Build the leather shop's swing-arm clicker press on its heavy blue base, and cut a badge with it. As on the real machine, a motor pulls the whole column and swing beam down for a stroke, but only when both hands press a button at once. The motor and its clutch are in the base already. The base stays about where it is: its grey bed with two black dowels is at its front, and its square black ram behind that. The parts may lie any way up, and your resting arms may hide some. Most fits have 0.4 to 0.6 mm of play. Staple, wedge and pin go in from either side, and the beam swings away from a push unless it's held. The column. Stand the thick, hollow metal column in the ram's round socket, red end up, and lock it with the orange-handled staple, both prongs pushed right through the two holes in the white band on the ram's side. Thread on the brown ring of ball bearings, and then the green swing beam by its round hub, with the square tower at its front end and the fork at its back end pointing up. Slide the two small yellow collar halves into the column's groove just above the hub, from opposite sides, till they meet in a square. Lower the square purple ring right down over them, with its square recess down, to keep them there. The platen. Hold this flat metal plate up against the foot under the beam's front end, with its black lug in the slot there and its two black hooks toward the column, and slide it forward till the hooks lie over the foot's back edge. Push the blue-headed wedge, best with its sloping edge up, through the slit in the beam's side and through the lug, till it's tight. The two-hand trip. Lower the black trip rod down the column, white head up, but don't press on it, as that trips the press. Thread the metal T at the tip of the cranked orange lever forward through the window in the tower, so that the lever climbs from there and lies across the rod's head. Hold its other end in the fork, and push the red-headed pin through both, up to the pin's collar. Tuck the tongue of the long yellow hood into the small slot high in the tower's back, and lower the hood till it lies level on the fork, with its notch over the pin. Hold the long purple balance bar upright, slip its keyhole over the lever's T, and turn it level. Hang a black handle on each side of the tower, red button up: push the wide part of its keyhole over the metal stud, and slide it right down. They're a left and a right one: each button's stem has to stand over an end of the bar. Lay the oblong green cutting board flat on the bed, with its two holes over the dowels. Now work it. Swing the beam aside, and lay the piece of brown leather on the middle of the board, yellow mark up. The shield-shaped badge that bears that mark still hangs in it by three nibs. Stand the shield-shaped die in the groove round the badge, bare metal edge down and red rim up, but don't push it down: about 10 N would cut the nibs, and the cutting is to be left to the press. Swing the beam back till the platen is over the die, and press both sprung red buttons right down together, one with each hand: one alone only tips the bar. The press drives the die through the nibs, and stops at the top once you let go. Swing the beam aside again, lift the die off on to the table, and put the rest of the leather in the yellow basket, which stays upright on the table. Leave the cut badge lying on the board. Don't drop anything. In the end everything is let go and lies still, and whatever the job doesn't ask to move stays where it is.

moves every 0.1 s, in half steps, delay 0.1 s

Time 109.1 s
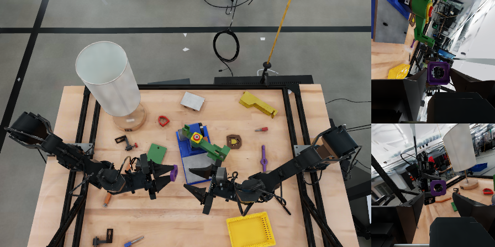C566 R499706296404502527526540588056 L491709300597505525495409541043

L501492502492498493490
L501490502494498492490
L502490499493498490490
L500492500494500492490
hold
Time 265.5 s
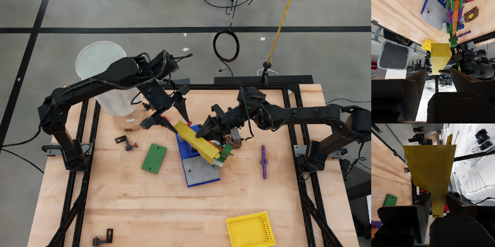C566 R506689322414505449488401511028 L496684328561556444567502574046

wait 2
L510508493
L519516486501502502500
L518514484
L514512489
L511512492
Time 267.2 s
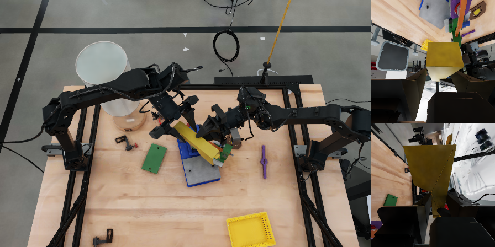C566 R506689322414505448488401511028 L502690323560556443568502573046

hold
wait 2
L500500500500500500460
L500502500500500500460
L502500499502500499467
L499502498500500500468
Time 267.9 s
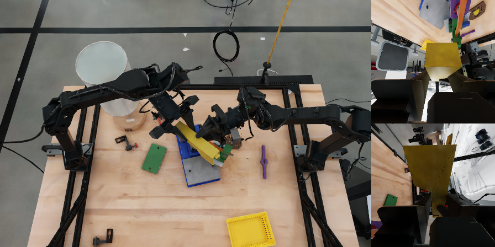C566 R506689322414505448488401511028 L503690323560556443568502574033

L498500501500500500468
hold
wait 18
R499500498500498500514
R498502501500500500514
R500500500500500500512
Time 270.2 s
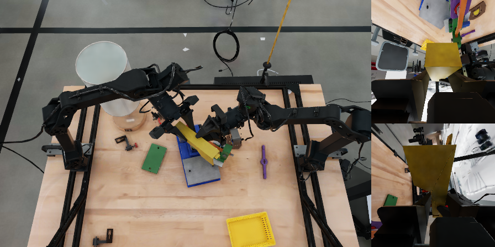C566 R506689321415505448488401511033 L502690323560557443568502574033

hold
hold
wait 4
R520500513
R539500526
R550508523493506490500
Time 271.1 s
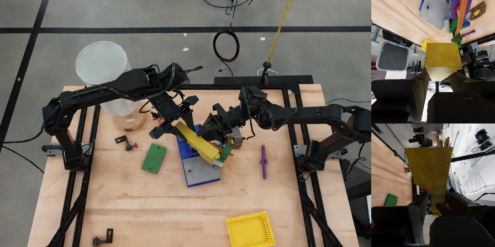C566 R509689323414505448488401511040 L502690323560557443568502574033

R550514513487514482500
R544520505482520476500
R537520502479522476500
R533522498479522476500
R534522495479522476500
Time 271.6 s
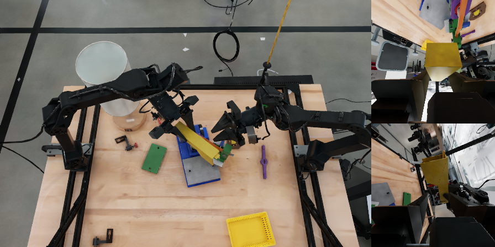C566 R520693325410513459475407526040 L502690323560557443568502574033

R535522496481522474500 L502500509505494506490
R535522496481522474500 L503500520508486514490
R536524495481522474500 L506506531512480519490
R538524497481522474500 L508516537514474522490
R536524495484522475500 L508538537514474522490
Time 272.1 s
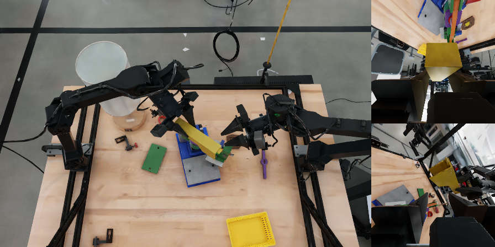C566 R529698324408528474462420546040 L503691327559566453560503580033

R535524496486522475500 L506558538516476521490
R523516498491514484500 L504548525509486516490
R529516498490516483500 L504550519508488511490
R536520495488520477500 L504558522508486511490
R526516498492514483500 L502542513506490508490
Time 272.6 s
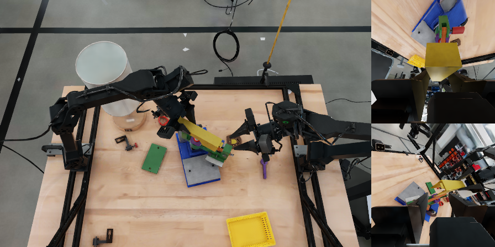C566 R537703323411542484457433561040 L504703334555578470546502589033

R528518497492514483500 L504536512506494505490
R535520496493518480500 L503538508504496505490
R528516497495516484500 L500532507504496505490
R523514498496512485500 L501526502
R523512498498510487500 L503526498
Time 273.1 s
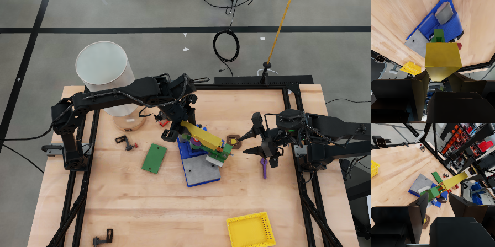C566 R544708322417555493456444570040 L504712337552582476541501591033

R524514499498510487500 L504528499
R519512498497510490500 L503522500
R510506497498506494500 L500512500
R509504498499504496500 L499506498
R510504500500504497500 L500502500
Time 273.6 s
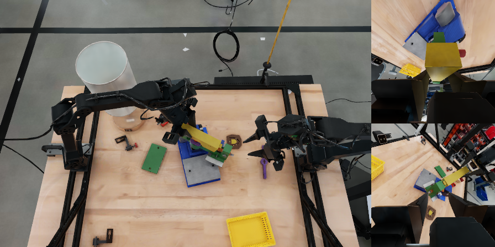C566 R549710322422563498457449574040 L505717337552582476541501591033

R509504498499504496500
R510506500501504494500
R509506498501504494500
R507504500499504496500
R506502501
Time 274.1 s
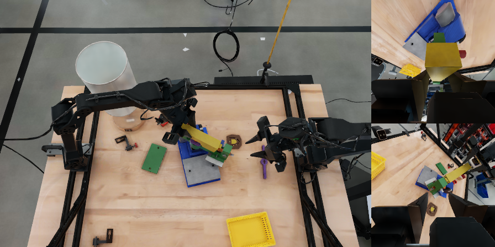C566 R551712321425566500457450575040 L505718337552582476541501591033

hold
hold
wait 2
L504500499
L509502498499500498490
L508504497
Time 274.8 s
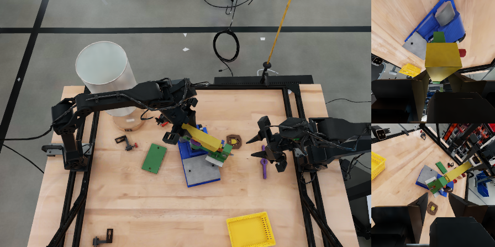C566 R552712322425566501457451576040 L505717337553582476541500591033

L508506497497500500490
L503506498
hold
hold
hold
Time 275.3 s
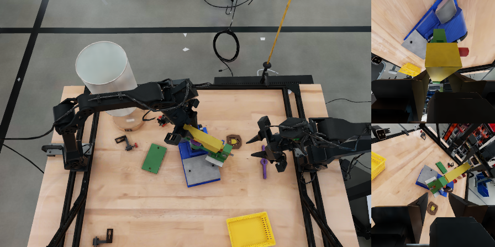C566 R552712322425566501457451576040 L507718336553581475541501591033

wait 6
L504500499
L509498498
L508498497
L508500497
L511500494
L511500494
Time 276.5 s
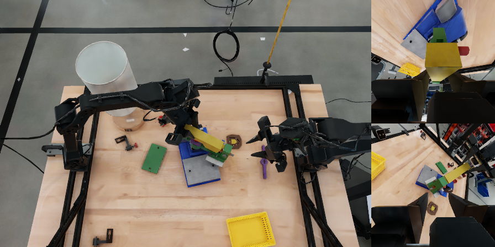C566 R552712322425566501457451576040 L508718336553581475541501591033

L506500495
L503500498
hold
hold
L500500500499502498490
hold
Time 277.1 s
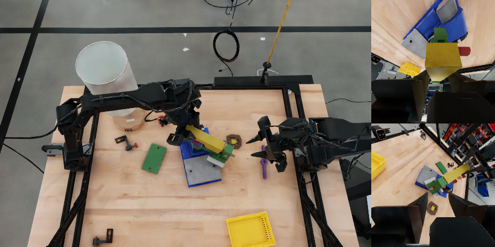C566 R552712322425566501457451576040 L508718336553581475541501591033

L498500501499504498490
hold
L503498500
L506498498
L506498498
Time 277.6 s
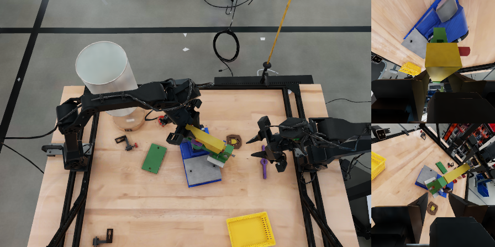C566 R552712322425566501457451576040 L509718336553581473543502590033

L502498496
L502500499
hold
L501502502
hold
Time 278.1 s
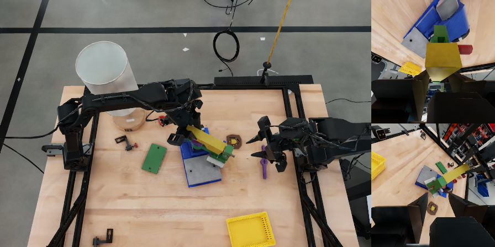C566 R552712322425566501457451576040 L509718335553580473543502590033

L504500502
hold
L501496502
L500496500
hold
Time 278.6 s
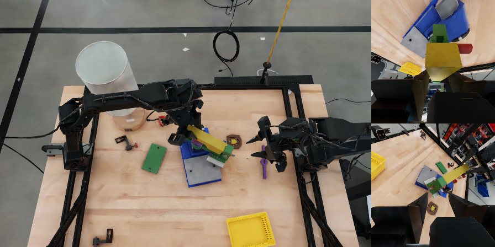C566 R552712322425566501457451576040 L510718335553580473543502590033

L499498498
L502498499
L502500499
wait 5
L501502502498500497490
L502508499497500492490
L502512499496500491490
L500510500496500491490
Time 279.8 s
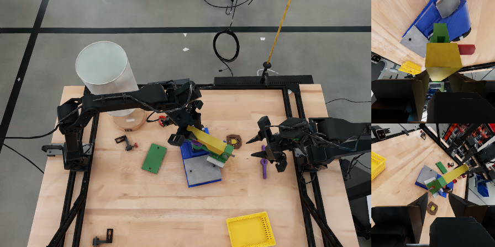C566 R552712322425566501457451576040 L510719335556578472543502590033

L500506500497500492490
L500506500497500492490
L500508500497502492490
L500508500496502495490
L500508500496500495490
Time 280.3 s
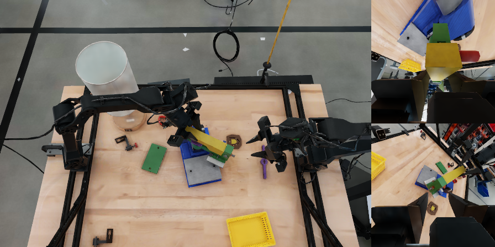C566 R552712322425566501457451576040 L510721335561573470543502590033

L500508500497500492490
L500506500
hold
hold
hold
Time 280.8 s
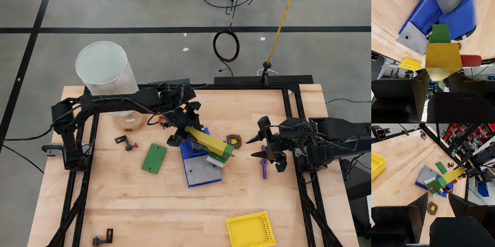C566 R552712322425566501457451576040 L510722335563571468543501590033

R505510504506500491486 L499502498500500500514
R513522508511498482486 L499502498500500500514
R520530513515498474491 L502502499500500500512
R522536516516496468500
R522538516516494465500 L484482509
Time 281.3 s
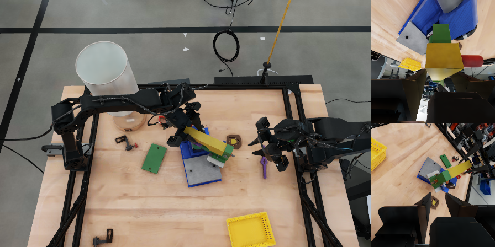C566 R555717323435576505450452572027 L511722335563570468544501590045

R522538516518494467500 L469466516
R522540516518492467500 L460466513510506497500
R522538516518492467500 L460478503520514493500
R524538515516490465500 L462490493527518490500
R524536515515490466500 L464496492530520490500
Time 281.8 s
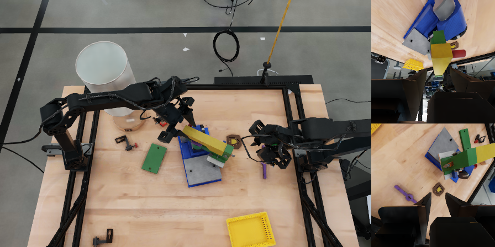C566 R561727327459590514432460561027 L503716336564571470549493587045

R524538515515488466500 L466498491532522489500
R524536515516486468500 L467500490533522490500
R525536514517484470500 L468502487533522490500
R527538512517484470500 L468500487533522490500
R526538511517482470500 L467500490533522490500
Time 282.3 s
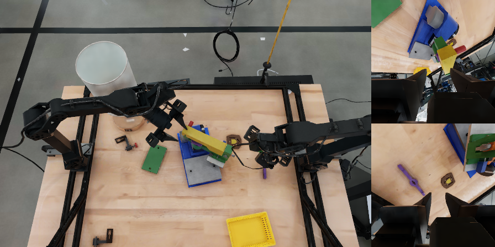C566 R567736331483596524416473547027 L494715334565572477563466570045

R526536511518480471500 L467498490533524490500
R527536510520478473500 L469500488533524490500
R526536508519476476500 L469500488533522490500
R526534508519476478500 L469500488531522492500
R525534506519474478500 L467498490532522493500
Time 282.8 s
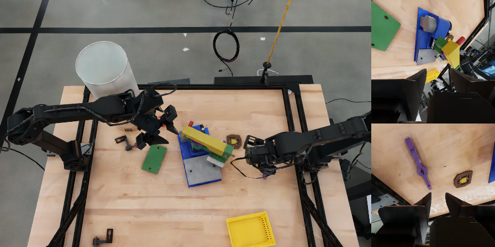C566 R574745333500593538404488527027 L486715331567572483571445544045

R523532508517474480500 L467500490534524492500
R520530507517476482500 L468500487534524492500
R516522505514480485500 L469500488532524493500
R512516503512484489500 L469498488532524493500
R506508501505492494500 L467500490532524493500
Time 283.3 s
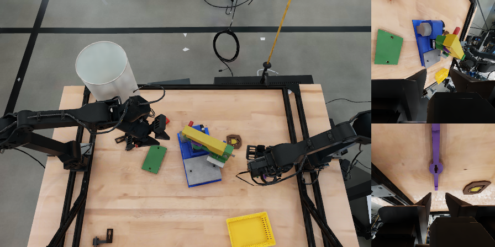C566 R579752335504586551400501507027 L479714328569572489573432511045

R503504500 L467500490532524493500
L469500488532524493500
L469500488532522493500
L469500488534522495500
L469498488534524495500
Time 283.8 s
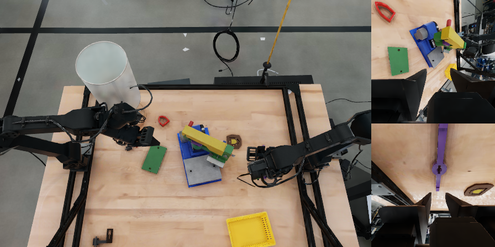C566 R580753335505585553400503504027 L471714325571570494567430476045

L469498488532524496500
L469498488531524494500
L469500488531524494500
L473500490529522496500
L481500494520514497500
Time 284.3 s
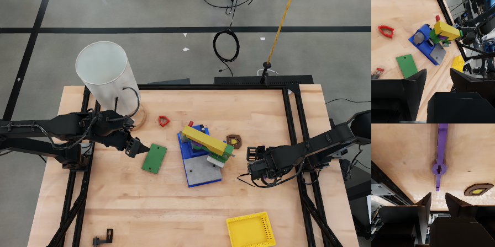C566 R579753335505585553400503504027 L463713322573568497555438444045

L484500495516512498500
L486500495515512496500
L486502495513510498500
L488502497512508499500
L492500499509506498500
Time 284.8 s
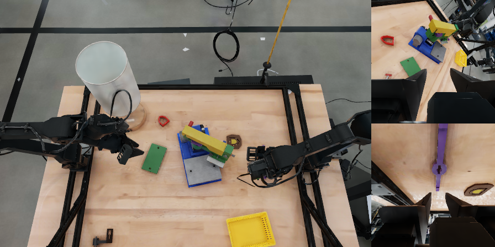C566 R579753335505585553400503504027 L460713321575566498547445431045

L492500499507506500500
L492500496510508500500
L489500496510508497500
L493502498509504498500
hold
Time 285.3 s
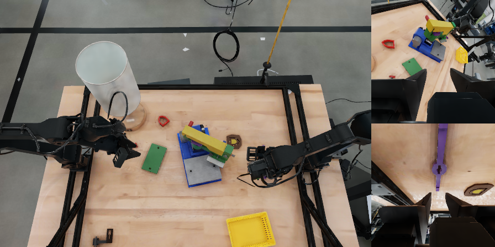C566 R579753335505585553400503504027 L458713320575566498542450424045

hold
hold
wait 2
R499514508
R499526516
R501524514
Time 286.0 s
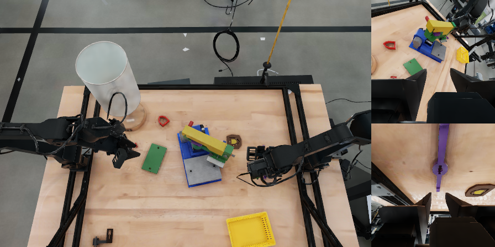C566 R580755336505585552400503505027 L457713320575566499542451423045

R501518512
R503518510
R500516510
R499514508
R501510504
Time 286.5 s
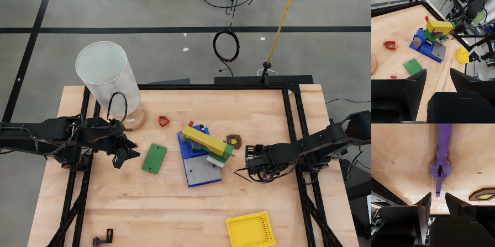C566 R579759339505585552400503504027 L457713320575566499542451423045

R502508506
R501508504
R499508506
R501508504
R501506504
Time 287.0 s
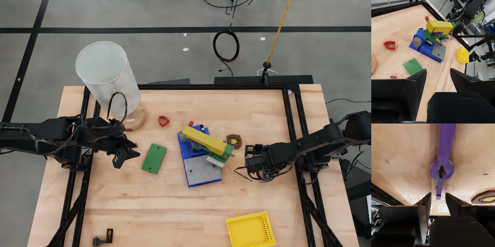C566 R580761340505585552400503504027 L457713320575566499542451423045

hold
hold
hold
hold
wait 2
R500500500500500503474
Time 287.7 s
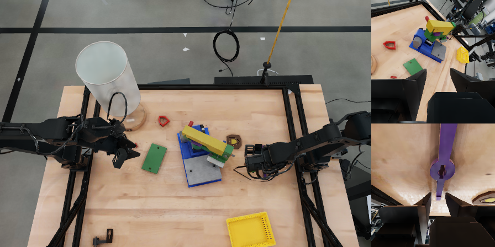C566 R580762341505585552400503504027 L457713320575566499542451423045

R500500500501500502474
R500500500500500500487
R500500500500500500492
R500500500500500500492
R497500500500500500492
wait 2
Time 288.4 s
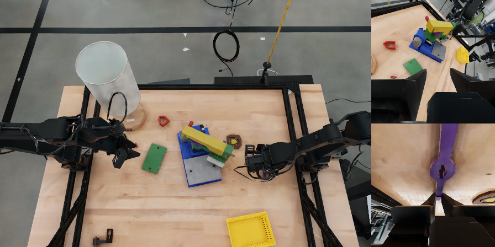C566 R580762341505585553400503504009 L457713320575566499542451423045

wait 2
R500480500
R500460500
R494456495501506512492
R486462491502512523492
R480478487502516533492
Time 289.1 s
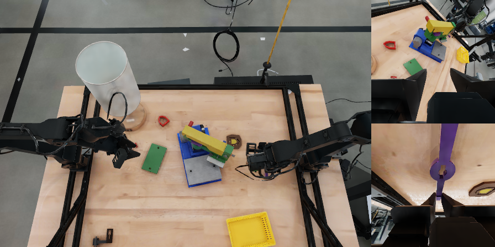C566 R579756340502585553400499506009 L457713320575566499542451423045

R480488487501516534492
R482492489499518536492
R482492489498520537492
R480494487496520535492
R480496487495518534492
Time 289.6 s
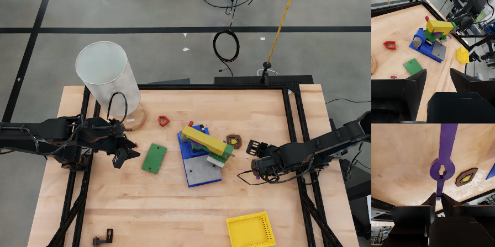C566 R574753337485583554407469522009 L457713320575566499542451423045

R482494489492518533492
R483494488492518533492
R482494486492520533492
R483494488490520533492
R482494489490518533492
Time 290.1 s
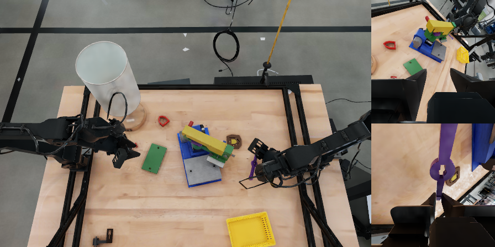C566 R569752333470580552425447538009 L457713320575566499542451423045

R482494489487518532492
R483494488487518532492
R483494488486520531492
R483494488486520531492
R482494489483520530492
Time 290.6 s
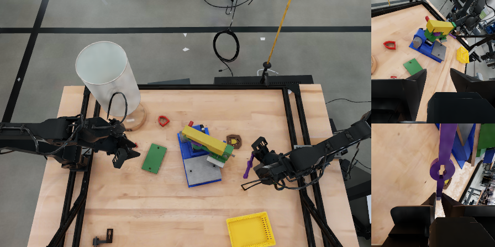C566 R565750330457576549449435556009 L457713320575566499542451423045

R484494489483518530492
R483494488483518530492
R483494488482518529492
R484494489482518529492
R484496489480518527492
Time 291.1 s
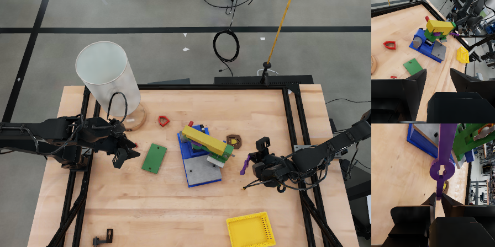C566 R560749327446570546476435572009 L457713320575566499542451423045

R483494488479518528492
R483494488479518528492
R484494489479516528492
R484494489478516527492
R484496489478516527492
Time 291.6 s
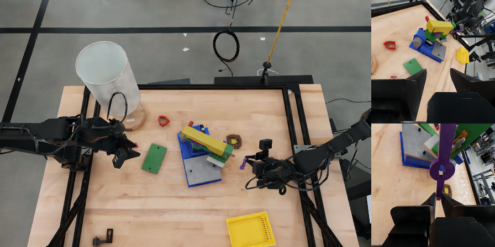C566 R556747324436564542503447585009 L457713320575566499542451423045

R484496489475518526492
R484494489475518526492
R484494489475516526492
R487494490476514525492
R484494489475514524492
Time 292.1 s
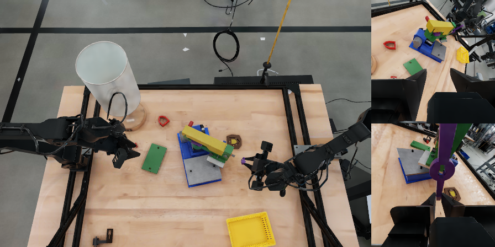C566 R552745321428557539525469592009 L457713320575566499542451423045

R484494489474514525492
R483496490474514525492
R484498492477514522492
R483502498485510514492
R487506502494504505492
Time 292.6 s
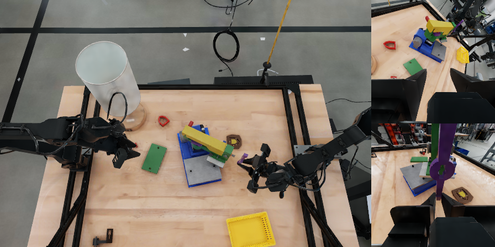C566 R547744318422550537540495592009 L457713320575566499542451423045

R491506504
R492504503498500501492
R492504503
R491504502498500501492
R490506503
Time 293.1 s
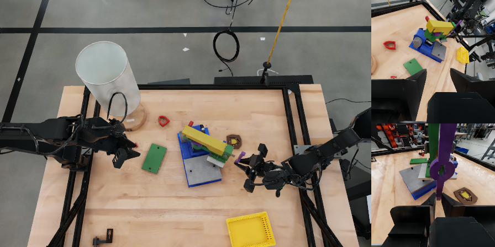C566 R545746319421550536541498591009 L457713320575566499542451423045

R494504502498500501492
hold
hold
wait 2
R497500502
R494498502
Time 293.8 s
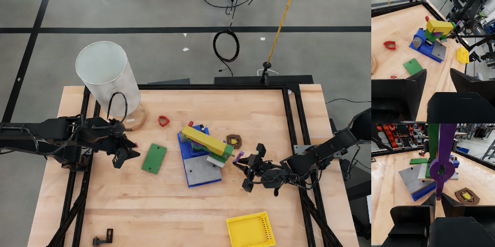C566 R544746320421550536541499591009 L457713320575566499542451423045

R492498503500502500492
R492500503
R495500504
hold
hold
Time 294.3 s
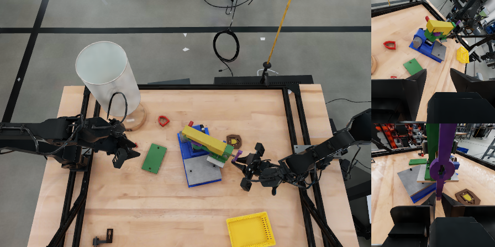C566 R543746320421550537542499591009 L457713320575566499542451423045

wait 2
R498500501
R496500501
R492500503
R492500503
R492500503499500498492
R494500502
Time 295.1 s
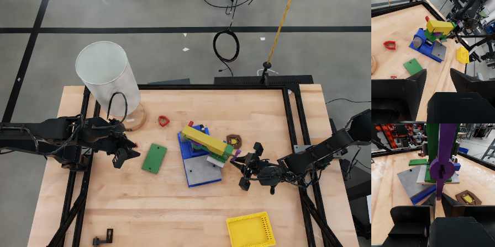C566 R541746321421550536542499591009 L457713320575566499542451423045

hold
hold
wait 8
R495500504
R489500506
R490496507504502499492
